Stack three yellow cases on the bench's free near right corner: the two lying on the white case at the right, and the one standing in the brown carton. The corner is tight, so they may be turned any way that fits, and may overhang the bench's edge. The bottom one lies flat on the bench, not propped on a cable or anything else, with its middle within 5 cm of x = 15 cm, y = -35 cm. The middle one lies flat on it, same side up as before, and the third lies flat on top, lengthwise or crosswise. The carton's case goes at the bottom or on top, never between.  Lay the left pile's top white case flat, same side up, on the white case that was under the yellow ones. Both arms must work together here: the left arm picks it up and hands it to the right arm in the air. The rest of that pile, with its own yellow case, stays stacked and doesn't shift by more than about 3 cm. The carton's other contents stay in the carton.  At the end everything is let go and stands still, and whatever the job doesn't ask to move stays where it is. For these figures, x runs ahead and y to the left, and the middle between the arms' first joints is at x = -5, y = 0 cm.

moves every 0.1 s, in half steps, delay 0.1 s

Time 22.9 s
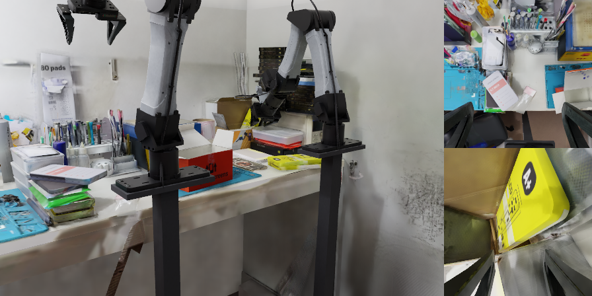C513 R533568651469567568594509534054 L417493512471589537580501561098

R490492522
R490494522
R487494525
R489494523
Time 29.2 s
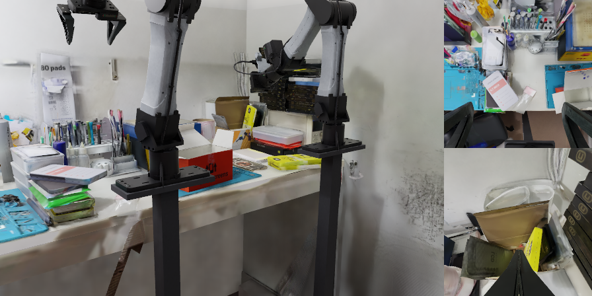C513 R526530646458543580590507543000 L417493512471589537580501561098

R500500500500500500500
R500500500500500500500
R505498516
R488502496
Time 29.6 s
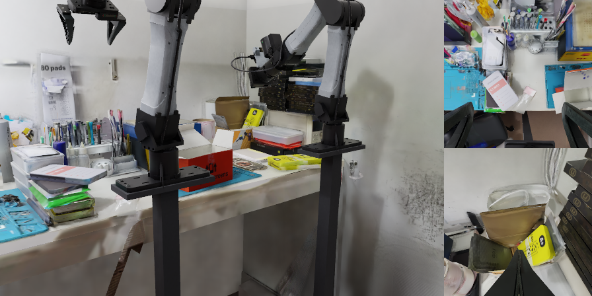C513 R525529642461544581591503542000 L417493512471589537580501561098

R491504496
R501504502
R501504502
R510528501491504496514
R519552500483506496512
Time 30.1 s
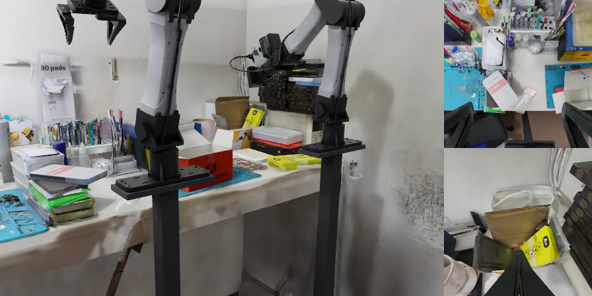C513 R524529641460543581590503543003 L417493512471589537580501561098

R529580498475508494528
R537608496468510494519
R541622491463512493511
R539632487460510492519
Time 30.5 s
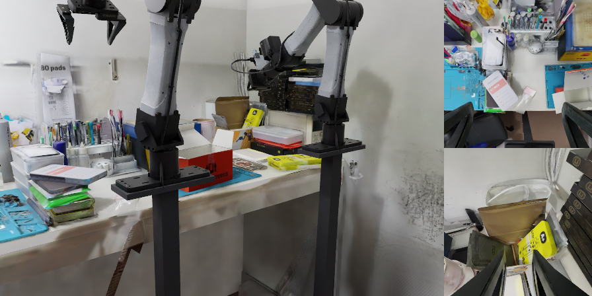C513 R528536642463549579592505540031 L417493512471589537580501561098

R538624489463510493518
R536618490465510493510
R529596487471508495500
R519582493479506496500
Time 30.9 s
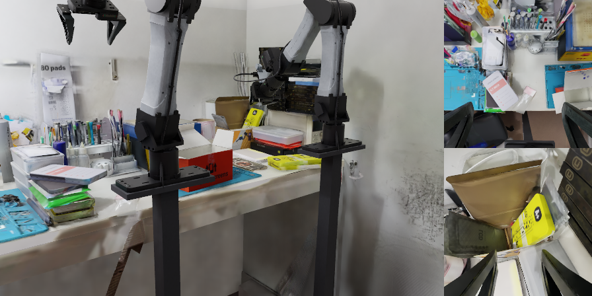C513 R531547643467559574593507536048 L417493512471589537580501561098

R513572499485504498500
R512574504485504498500
R512568504487502498500
R509556504490502499500
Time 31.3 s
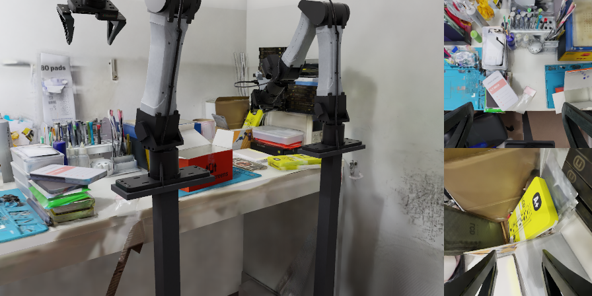C513 R532556644469563571594508534049 L417493512471589537580501561098

R508546505493502500500
R508544505492502498500
R509546504492502498500
R509546504492502498500
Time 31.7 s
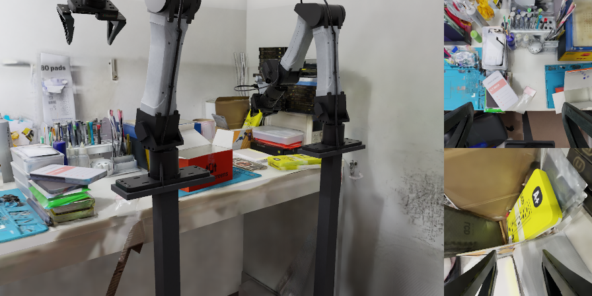C513 R532559645469563571594508534049 L417493512471589537580501561098

R509540504492502498500
R508532502492502498500
R509528499492502498500
R507524500492502498500
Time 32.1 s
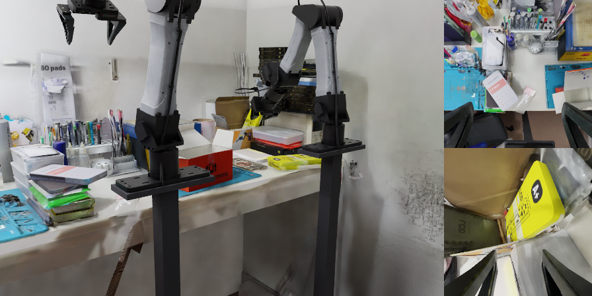C513 R532561645469564571594509534049 L417493512471589537580501561098

R507524500492502498500
R507524500492502498500
R508524497493502497500
R507520496494502499500
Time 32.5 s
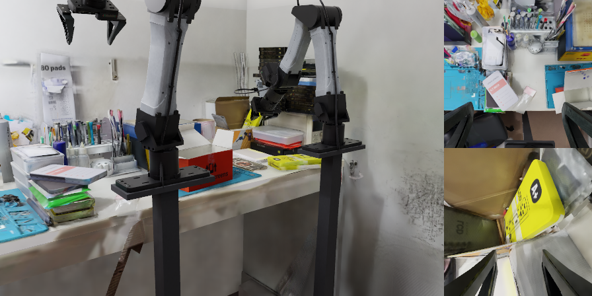C513 R533562646469565570594509533049 L417493512471589537580501561098

R504512495
R502506496
R502504496
R502504496
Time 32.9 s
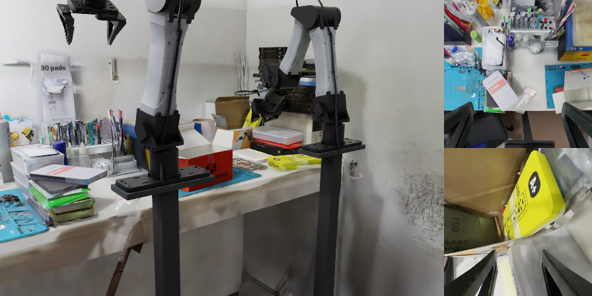C513 R533563646470565569594509533049 L417493512471589537580501561098

R502504496
R501504497
R502504496
R501504497
R501504497
R502504496
R502504496
R502504496
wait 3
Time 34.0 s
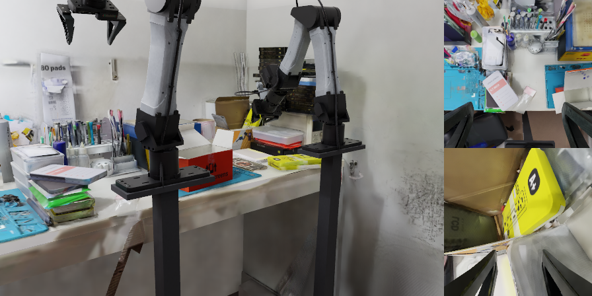C513 R533564645470566569594509533049 L417493512471589537580501561098

R501506516500502500506
R502512529502502499506
R500508531
R492492540507502503500
R483478545510500505500
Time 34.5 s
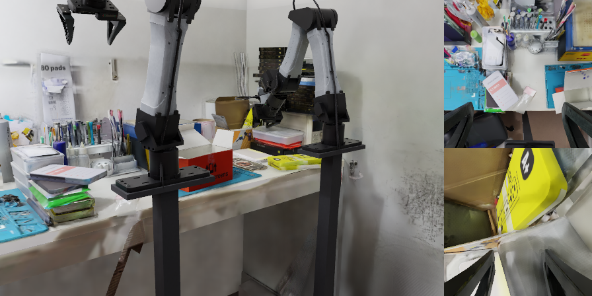C513 R535569646472569567595508531054 L417493512471589537580501561098

R482476544512500504500
R484482538509500504500
R485484533508500502500
R484482536508500502500
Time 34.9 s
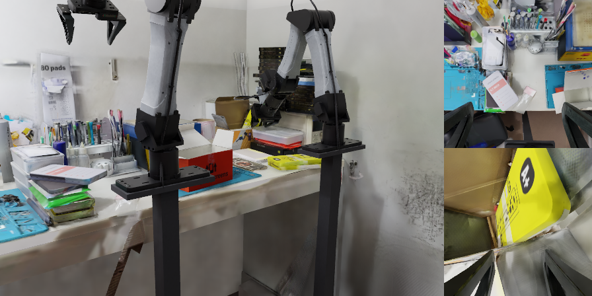C513 R533569650472568568595509530054 L417493512471589537580501561098

R484482536508500502500
R483482534507500503500
R485484533507500503500
R488486526
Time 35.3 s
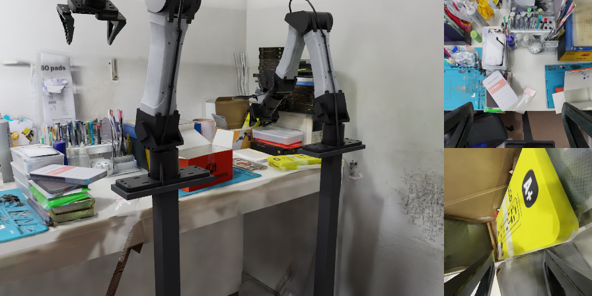C513 R532568653472567569595509531054 L417493512471589537580501561098

R491486520
R492486517
R492484517
R492484517
R493484516
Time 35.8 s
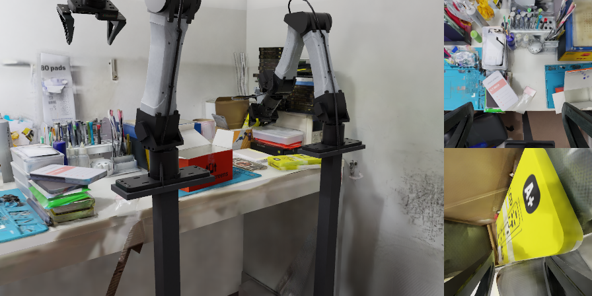C513 R532568654471567569595509531054 L417493512471589537580501561098

R494488513
R497494507
R498496504
hold
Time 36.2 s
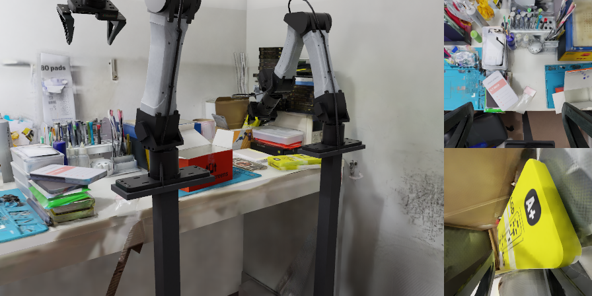C513 R531567656471565570595509531054 L417493512471589537580501561098

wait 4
R500500500500500500472
R500500500500500500472
R500500500500500500485
hold
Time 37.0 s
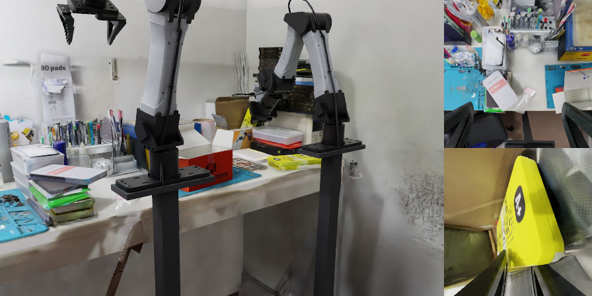C513 R531567656471565570595509531027 L417493512471589537580501561098

hold
hold
R491496494500494500491
R481492488500490500491
R484492489500490500494
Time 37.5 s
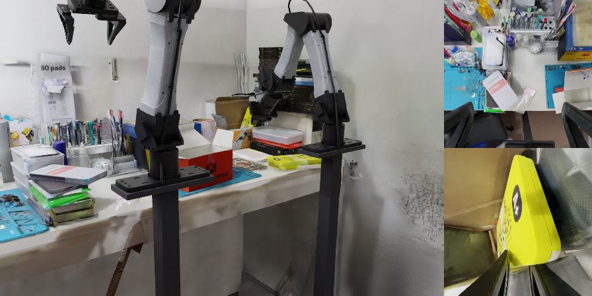C513 R530567656470565570595510531021 L417493512471589537580501561098

R483492484501490497490
R480490482501488497490
R480490479500488496493
R491494482499490494500
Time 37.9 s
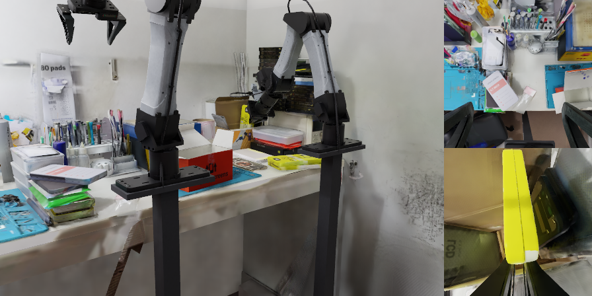C513 R527566655466564569593511535013 L417493512471589537580501561098

R489492479499490494488
R486488478499488494488
R481488474497488495489
R481486474498486497490
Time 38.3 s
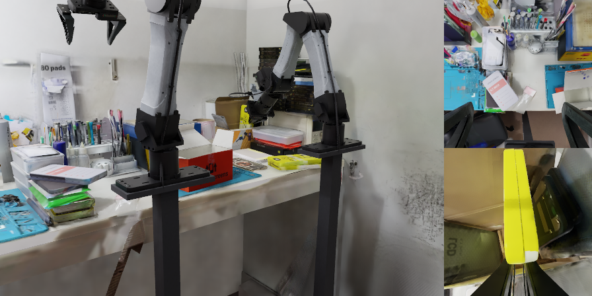C513 R527566654466564568592510537012 L417493512471589537580501561098

R484486477498488497490
R488486481499490498490
R489486483499492498490
R489488483499492498490
